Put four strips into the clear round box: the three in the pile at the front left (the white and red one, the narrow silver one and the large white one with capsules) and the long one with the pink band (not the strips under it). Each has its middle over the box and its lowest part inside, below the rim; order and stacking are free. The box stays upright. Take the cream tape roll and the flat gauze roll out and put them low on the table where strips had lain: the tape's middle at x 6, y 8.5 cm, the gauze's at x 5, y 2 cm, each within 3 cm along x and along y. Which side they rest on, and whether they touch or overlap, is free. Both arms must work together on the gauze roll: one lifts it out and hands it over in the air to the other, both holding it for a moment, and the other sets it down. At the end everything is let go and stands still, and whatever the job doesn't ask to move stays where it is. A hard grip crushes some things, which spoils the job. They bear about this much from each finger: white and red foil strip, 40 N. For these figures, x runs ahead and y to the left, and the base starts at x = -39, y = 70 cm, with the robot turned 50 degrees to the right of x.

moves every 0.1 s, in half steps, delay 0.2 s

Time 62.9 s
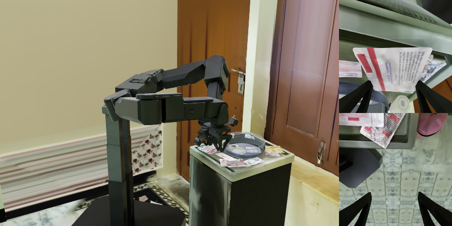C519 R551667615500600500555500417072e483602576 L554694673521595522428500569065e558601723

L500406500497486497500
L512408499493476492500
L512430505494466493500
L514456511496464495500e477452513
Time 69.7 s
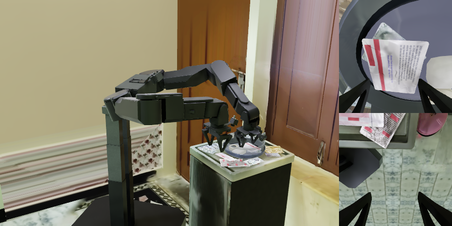C519 R551667615500600500555500417072e483602576 L595693678500598518417510445073e563610733

L500474500
L500446500
L497406497493496498500
L493372492488490493500
L466396483483490492500
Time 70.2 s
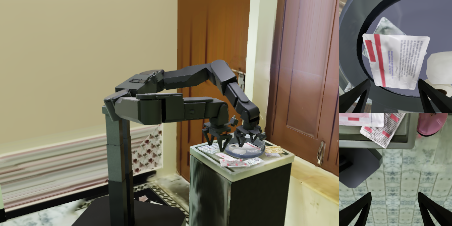C519 R551667615500600500555500417072e483602576 L595690679499598520418510444073e563608733

L439442478484490494500
L420478478488496501500
L416490477490500501500
L422488475489496497500
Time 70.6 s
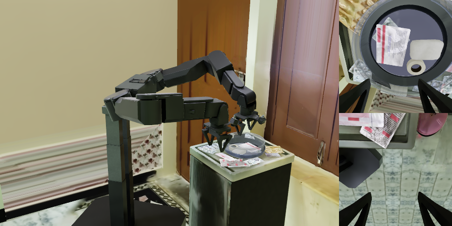C519 R551667615500600500555500417072e483602576 L589675676502599511425509435073e560598737

L417490474489498497500
L415492473489498497500e509518510
L410494472489498499500e514532504
L407508469488502503500
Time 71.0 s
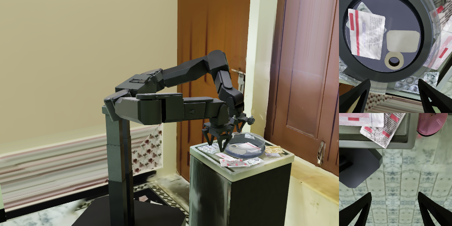C519 R551667615500600500555500417072e483602576 L576676672505600505430507429073e560598738

L433512484495504504500
L445500483494504502500
L454496486494500502500e512532497
L450502488495502504500e513538494
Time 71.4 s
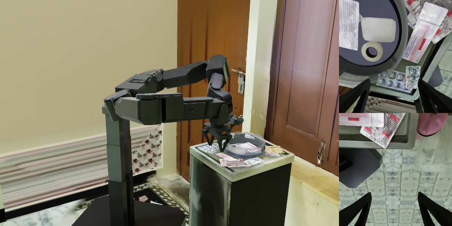C519 R551667615500600500555500417072e483602576 L564677668506600499432504426073e562603737

L450508486493502506500
L462500490
L470492490496502499500
L473496493
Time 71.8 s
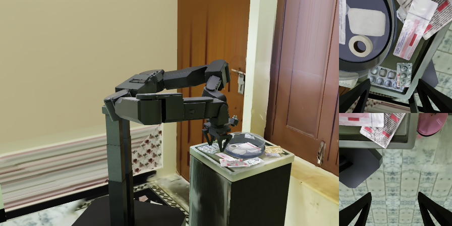C519 R551667615500600500555500417072e483602576 L559678666506600497434501425073e563608736

L471500494
L471500494497502503500e505520494
L471498494e505522496
L475500495
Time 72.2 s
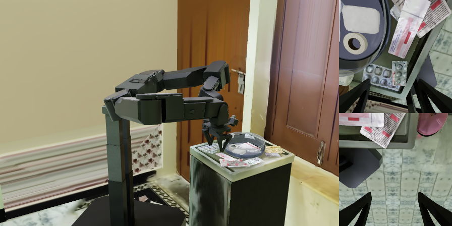C519 R551667615500600500555500417072e483602576 L556677665507600496435501424073e564609735

L484496496
L491492497
L493494498
L493494498
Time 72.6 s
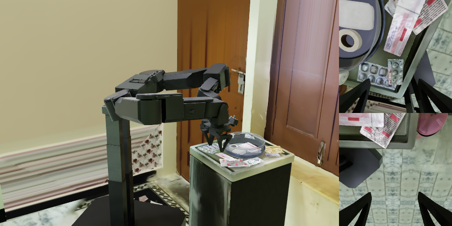C519 R551667615500600500555500417072e483602576 L553678664506600495435500424073e564612734

L493494498
L494494500
L496496499
hold
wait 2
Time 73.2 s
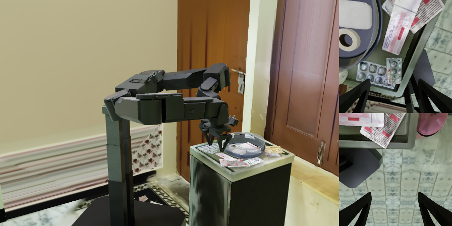C519 R551667615500600500555500417072e483602576 L552678664506600494435499424073e564612734

L501522502499500498495
L501544502499498498495
L495544506502498501492
L493546506503500503492
L501540502502500499492
L497540505502500501492
